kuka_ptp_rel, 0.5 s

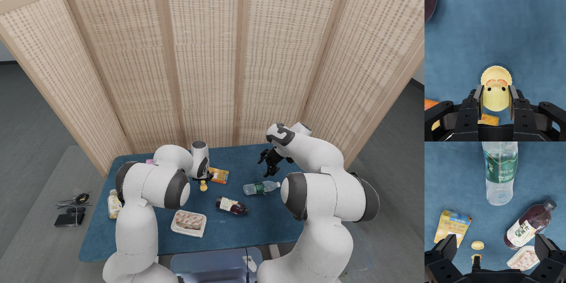R joints -9 12 1 -118 31 115 9, 542 -227 213, -10 49 -87, -98 -20 0, 85. L joints -19 22 4 -125 -3 146 120, 540 105 79, 0 0 -100, -4 100 0, 25. Camera -121 -5 1103, 70 5 -71, 4 -100 -3

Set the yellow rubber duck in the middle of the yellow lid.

R: GRIP(84.9)
L: PTP_REL {A1 0.33, A2 3.22, A3 -0.39, A4 0.42, A5 -0.23, A6 2.78, A7 0.14}
L: GRIP(0.0)
